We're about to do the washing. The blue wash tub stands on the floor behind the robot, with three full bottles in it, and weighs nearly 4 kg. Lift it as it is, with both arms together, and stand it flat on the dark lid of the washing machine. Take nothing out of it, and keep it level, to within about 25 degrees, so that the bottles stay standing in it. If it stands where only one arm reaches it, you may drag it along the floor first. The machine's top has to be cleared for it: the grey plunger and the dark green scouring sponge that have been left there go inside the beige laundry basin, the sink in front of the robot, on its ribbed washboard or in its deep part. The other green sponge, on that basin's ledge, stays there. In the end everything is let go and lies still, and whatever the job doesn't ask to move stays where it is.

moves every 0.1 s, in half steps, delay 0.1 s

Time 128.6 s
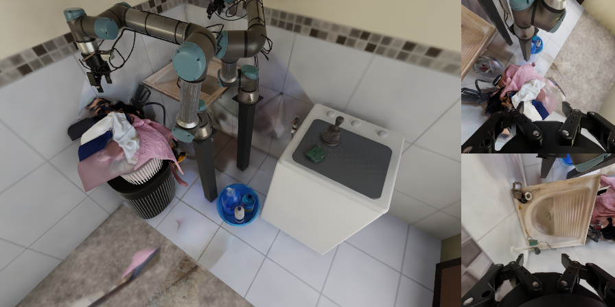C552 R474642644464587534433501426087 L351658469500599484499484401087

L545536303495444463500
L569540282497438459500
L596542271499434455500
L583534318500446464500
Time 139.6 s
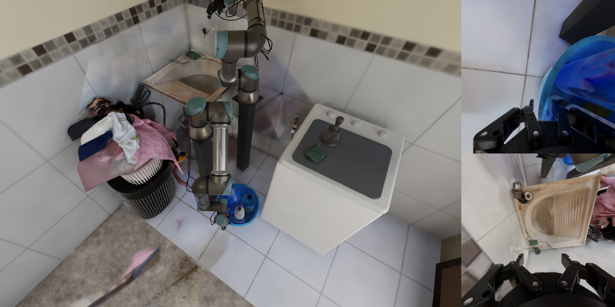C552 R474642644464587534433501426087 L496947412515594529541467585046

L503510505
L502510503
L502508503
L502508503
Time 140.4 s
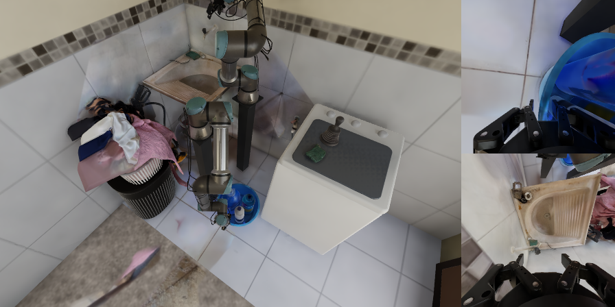C552 R474642644464587534433501426087 L496950413515594529541467585046

L501508504
L502508503
L502506503
L502504503
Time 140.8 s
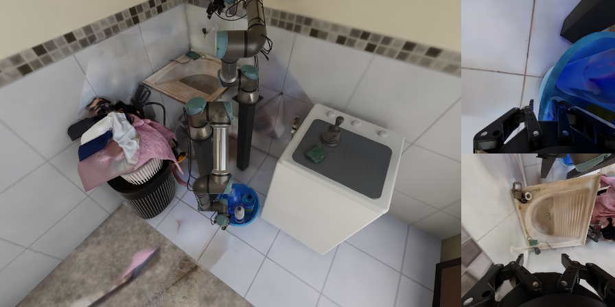C552 R474642644464587534433501426087 L496951413515594529541467585046

L502502503
hold
hold
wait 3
L500500500500500500460
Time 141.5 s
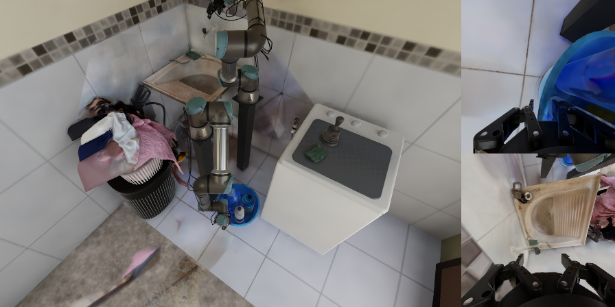C552 R474642644464587534433501426087 L496951414516594530541467585046

L500500500500500500460
L500500500500500500460
hold
L499500498500500500466
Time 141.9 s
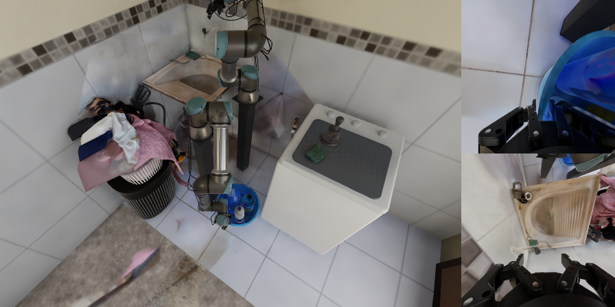C552 R474642644464587534433501426087 L496951414516594530541467585034

L499500498500500500480
L498498497500500500492
L499494498500500500492
L499496498500500500492
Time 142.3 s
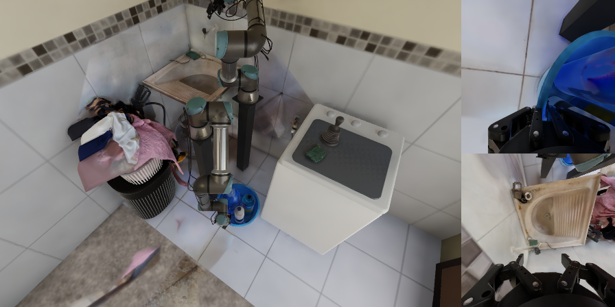C552 R474642644464587534433501426087 L497951414516594530541466585008

L499496498
L499498496
L499498496
L499498496
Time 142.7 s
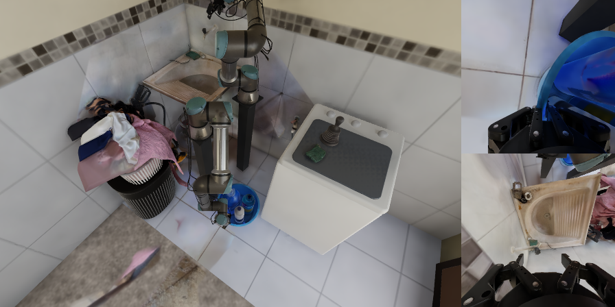C552 R474642644464587534433501426087 L497950414516594530541466585008

L499498496
L499498496
L499498496
L499500496
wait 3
R496500498
R486496490497496499500
R470492479496490501500
R450486464494484499500
R428480445492478498500
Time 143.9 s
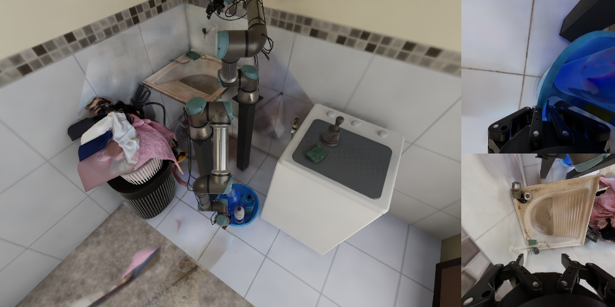C552 R473642643464587533434501425087 L497950414516594530541466585008

R410474425489472498500
R393470403486466497500
R380466380482460495500
R370462358481454493500
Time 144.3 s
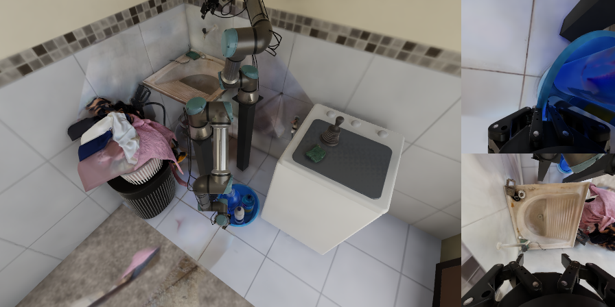C552 R463639635461589525442498418087 L497950414516594530541466585008

R366460334482448490500
R367458310481444489500
R372456285481442486500
R381454262482438483500
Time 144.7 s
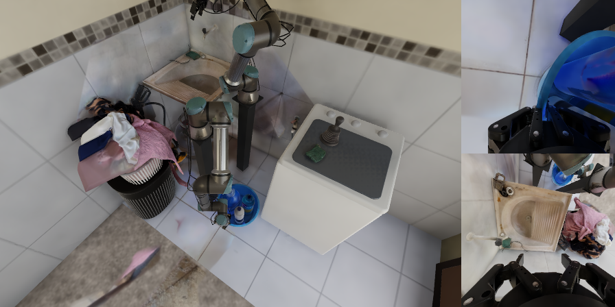C552 R447634616461591510460493408087 L497950414516594530541466585008

R416466311487452484500
R428466296489450483500
R441466280490448481500
R453464248490442478500
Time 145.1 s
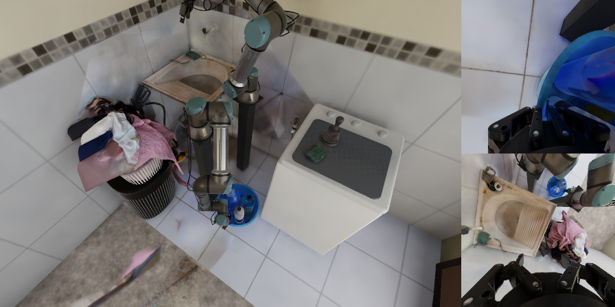C552 R434629591466594495482488402087 L497950414516594530541466585008

R468470296493454483500
R483470279495450482500
R500470265497448481500
R519470238499442477500
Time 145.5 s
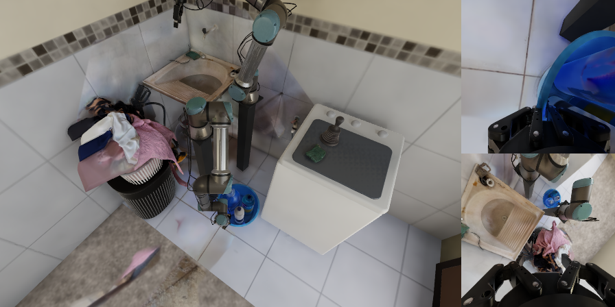C552 R429626564476596485502485401087 L497950414516594530541466585008

R522476291500454481500
R540476282502452482500
R560476278504452481500
R581476264507448481500
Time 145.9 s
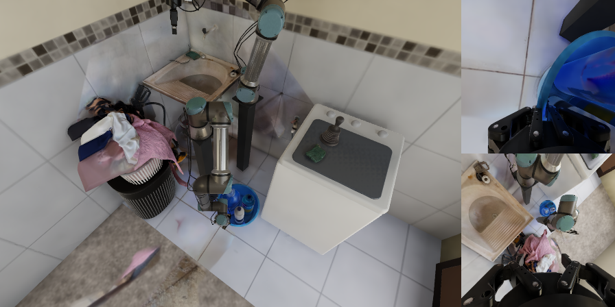C552 R432622536488597481522484404087 L497950414516594530541466585008

R602476260508444480500
R585482317507456486500
R596484326508458487500
R602486339508460487500
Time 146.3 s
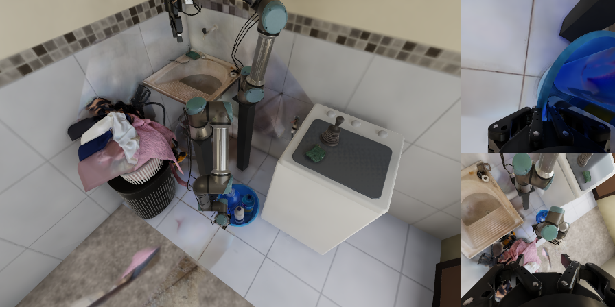C552 R442620509499598482540484410087 L497950414516594530541466585008

R613488341511460488500
R619488350511460488500
R617490365511462491500
R605490387509468492500
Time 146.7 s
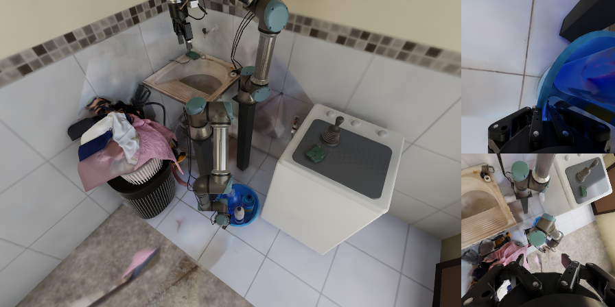C552 R454618490507599487554485417087 L497950414516594530541466585008

R589492413508474494500
R565494438507482496500
R542496462503488498500
R524498479502494499500
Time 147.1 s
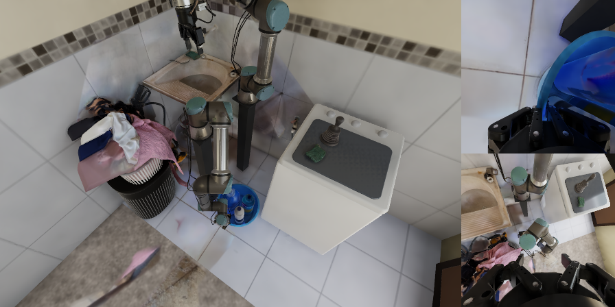C552 R465617479511599491563486423087 L497950414516594530541466585008

R514500488
R507500496
R503500498
hold
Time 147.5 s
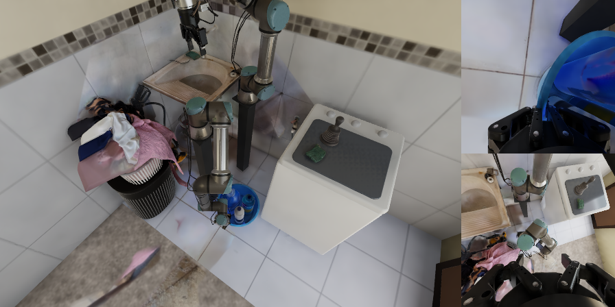C552 R467617477511599492564486425087 L497950414516594530541466585008

hold
R503502493500498500500
R512510478499492503500
R528522452499484506500
R549538422497474507500
R577554392495464511500
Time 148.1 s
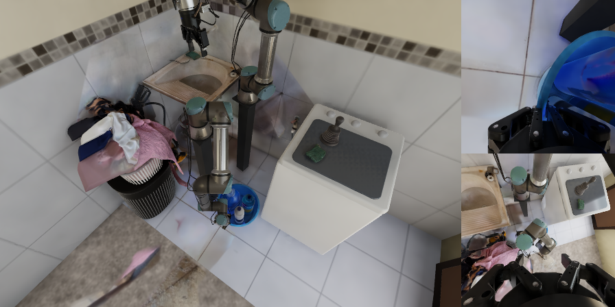C552 R469618474511599492567487427087 L497950414516594530541466585008

R610570362493454512500
R647584341490446514500
R690596327487438516500
R659576366490450514500
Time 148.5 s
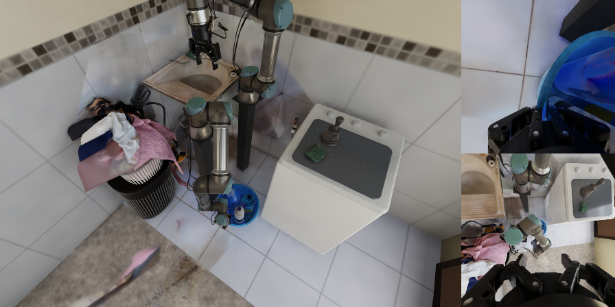C552 R481626459508599491579488440087 L497950414516594530541466585008

R693586368487446513500
R730594372486440514500
R692576402488452510500
R737590406485442510500
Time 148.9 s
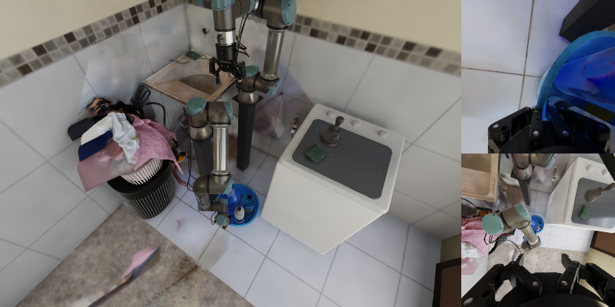C552 R504636442504599487591491461087 L497950414516594530541466585008

R681566436488458508500
R732582440486448507500
R780594456481440508500
R735578472486450507500
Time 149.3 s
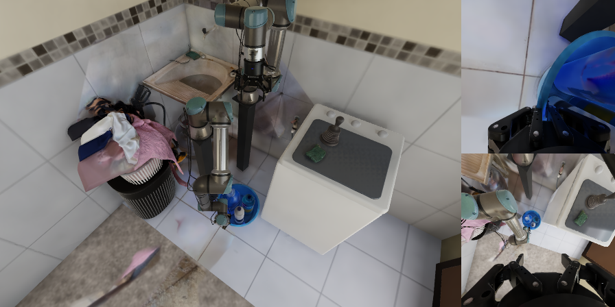C552 R529646432504598483598493481087 L497950414516594530541466585008

R780590492481442508500
R707566502486458504500
R749578525483450504500
R782588553481442503500
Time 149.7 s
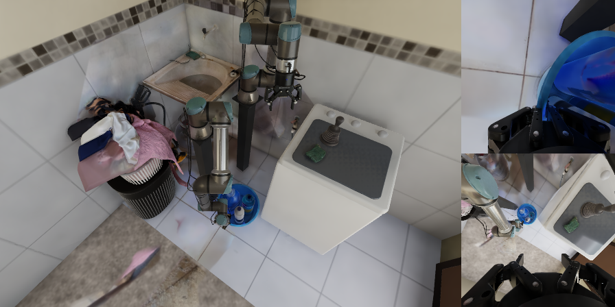C552 R560656429506597477600495504087 L497950414516594530541466585008

R731572551484452501500
R757580580483446499500
R686558567487462499500
R705564592484456498500
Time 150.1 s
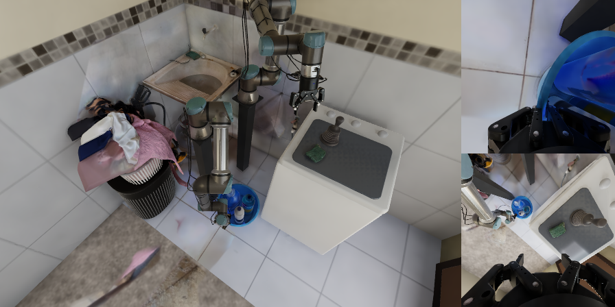C552 R590666435511595472597497526087 L497950414516594530541466585008

R716568616484452498500
R673554599487462499500
R676558618486460497500
R665556626488460496500
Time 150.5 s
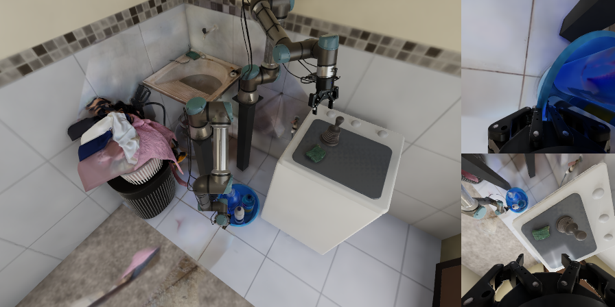C552 R614673447517593469590498543087 L497950414516594530541466585008

R655554630488462496500
R633546621489466495500
R599534595491474497500
R564522563493482497500
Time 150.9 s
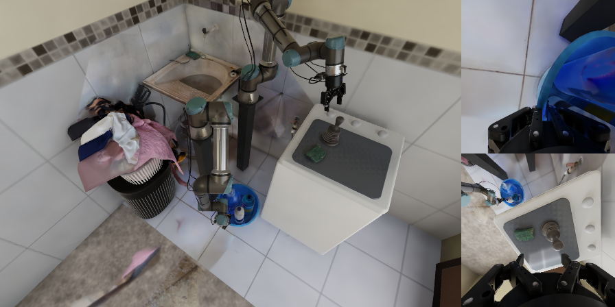C552 R633680461523592467583499556087 L497950414516594530541466585008

R534512537497490499500
R518506519
R508502509
R502502503
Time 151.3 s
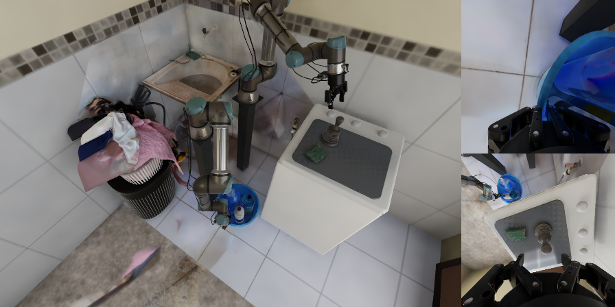C552 R639682467526591467579500561087 L497950414516594530541466585008

hold
hold
hold
R514528488
R546588467
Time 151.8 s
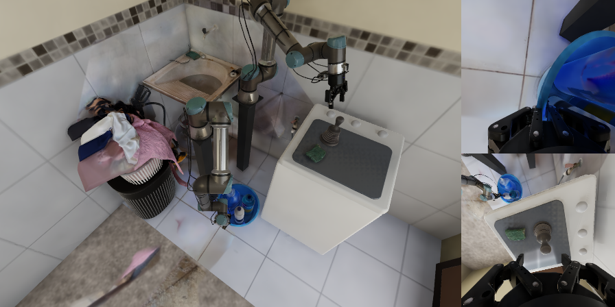C552 R639682467526591467579500561087 L497950414516594530541466585008

R573648451
R578666451
R562634464
R541592478
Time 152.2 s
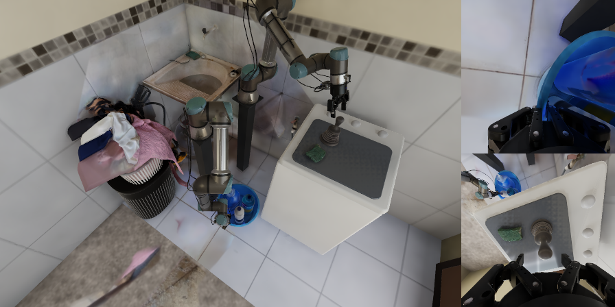C552 R646695463526591467579500561087 L497950414516594530541466585008

R521550488
R511524495
R505510497
R503504498
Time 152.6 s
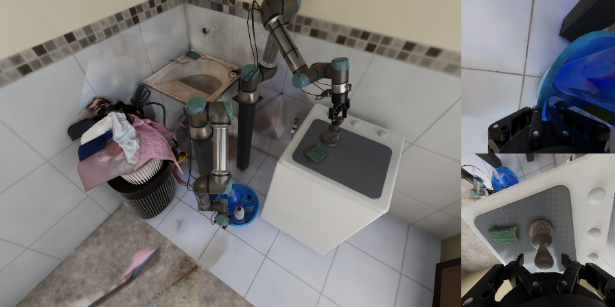C552 R650704461526591467579500561087 L497950414516594530541466585008

hold
hold
hold
hold
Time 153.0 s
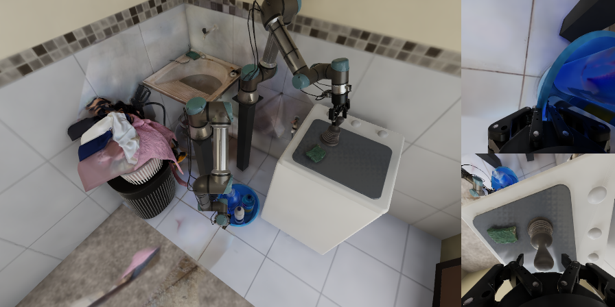C552 R650705461526591467579500561087 L497950414516594530541466585008

hold
R500498500499500498460
R500498500499500498460
R500498500499500498460
hold
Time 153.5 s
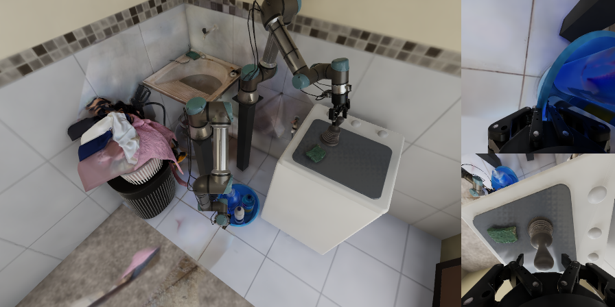C552 R650704461526591467579500561080 L497950414516594530541466585008

R498500501500500500460
R498500501500500500460
R498500501500500500460
R500500500500500500460
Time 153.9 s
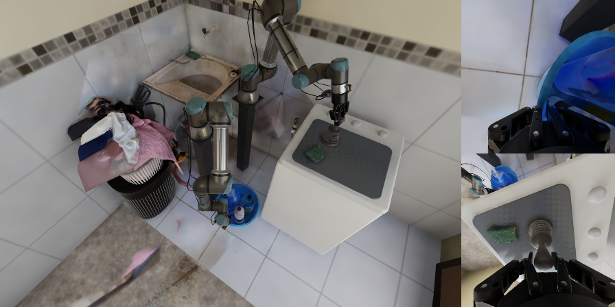C552 R650704461526591467579500561044 L497950414516594530541466585008

R500502500501500502460
R500502500501500502460
R500502500501500502460
hold
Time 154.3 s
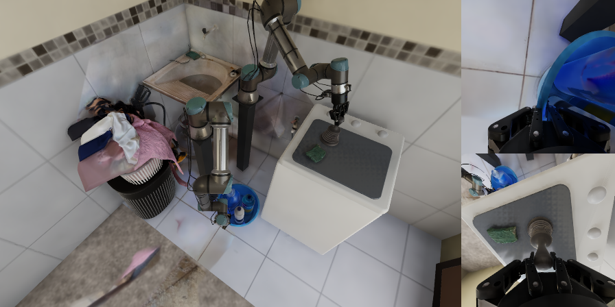C552 R650704461526591467579500561041 L497950414516594530541466585008

hold
hold
hold
hold
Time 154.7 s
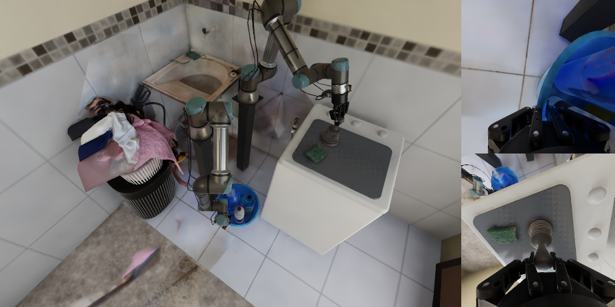C552 R650704461526591467579500561041 L497950414516594530541466585008

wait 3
R500486500
R500474500
R500462500
R500454500
R500450500
R500448500
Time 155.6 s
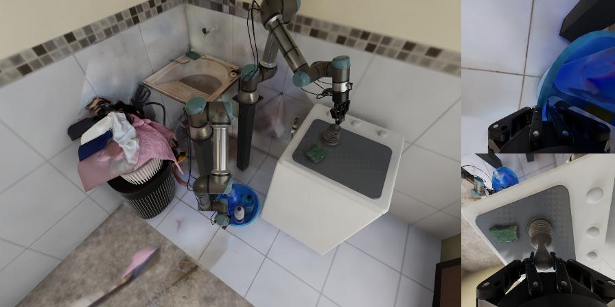C552 R650701461525591467579500561041 L497950414516594530541466585008

R500448500
R500448500
R500460500
R500472500
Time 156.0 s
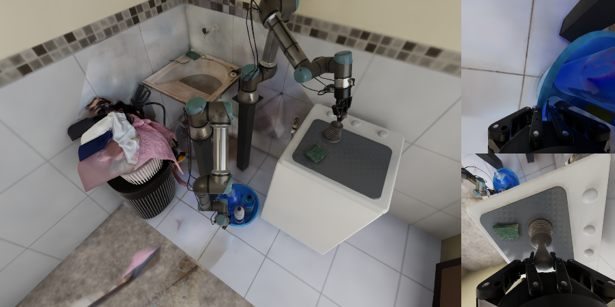C552 R650695461525591467579500561041 L497950414516594530541466585008

R500482500
R500490500
R500494500
hold
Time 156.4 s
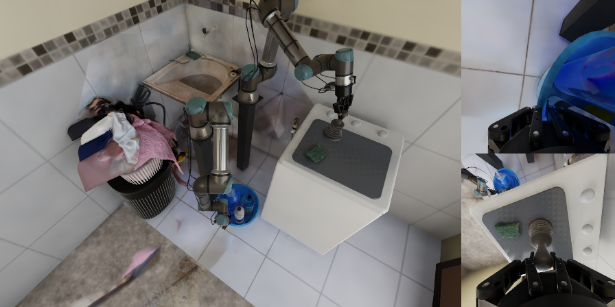C552 R650693461526591467579500561041 L497950414516594530541466585008

hold
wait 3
R490498492499502498490
R460484469497510499490
R413462433494522502490
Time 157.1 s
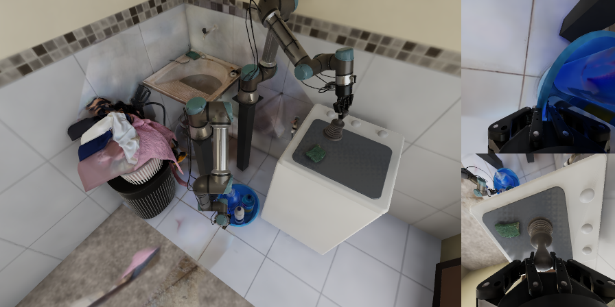C552 R650692460526591467579500561041 L497950414516594530541466585008

R353434393489536502490
R286408361486552504490
R316420384488546503490
R263400374484556505490
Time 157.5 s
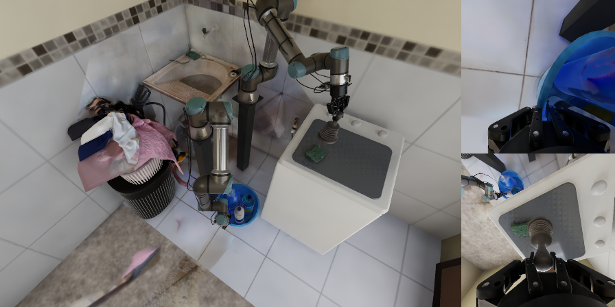C552 R635686449521590461586502550041 L497950414516594530541466585008

R319424411488542503490
R254400404484556505490
R308422430489544505490
R233394430484560508490
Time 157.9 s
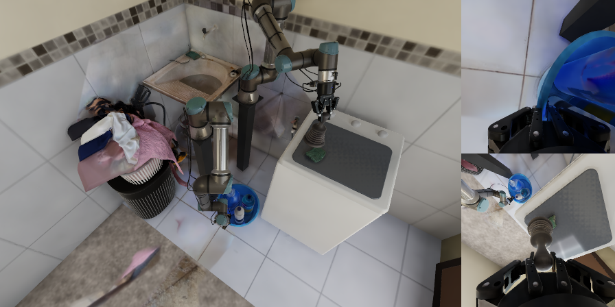C552 R610675436510587452595506531041 L497950414516594530541466585008

R291418451487548506490
R214390459484564508490
R275414476488550508490
R202386495483566511490
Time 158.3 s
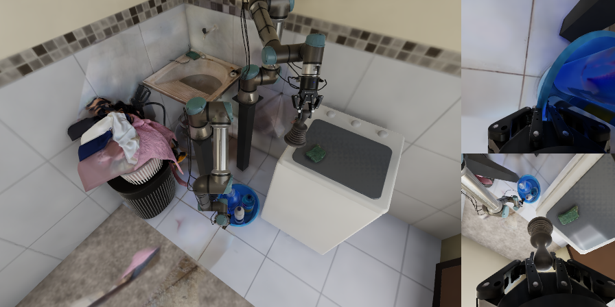C552 R585665430498585447599510512041 L497950414516594530541466585008

R270412504488552508490
R203386533484568513490
R272412533489554509490
R214386572484570513490
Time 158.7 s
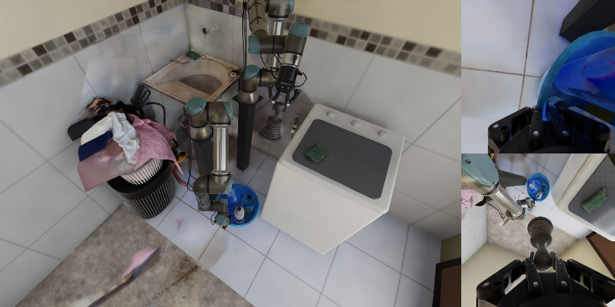C552 R550652429480581445598514484041 L497950414516594530541466585008

R283412564489554509490
R234390606487568513490
R300416589491552511490
R264398632488566515490
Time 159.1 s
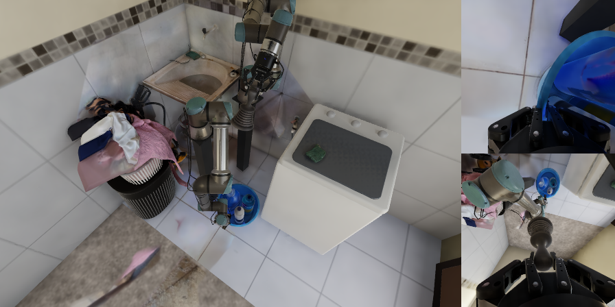C552 R520640437462576448590516459041 L497950414516594530541466585008

R324422607491550511490
R299406650490564514490
R292396686489572517490
R335416657492558513490
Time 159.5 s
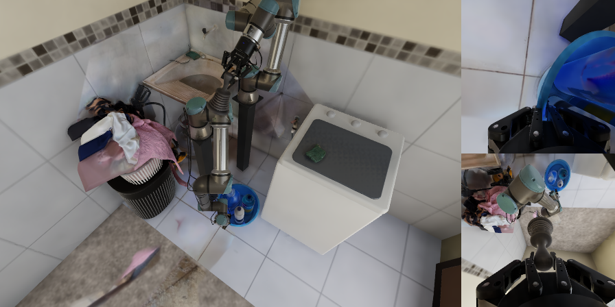C552 R495629451446572456576518438041 L497950414516594530541466585008

R339412681491564515490
R359416686491562515490
R376418690493560514490
R399428674494554513490
